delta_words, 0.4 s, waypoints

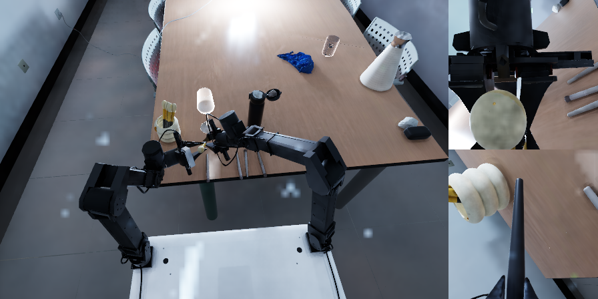R -83 741 550, -68 64 36, 37 73 -58, 12. L -97 722 515, 90 3 43, 26 76 -59, 23. Camera 881, -1 82 57, 100 2 0

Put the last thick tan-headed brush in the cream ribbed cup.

R down 1 tipaway 0 open 15 L away 1 tipaway 0 close 23
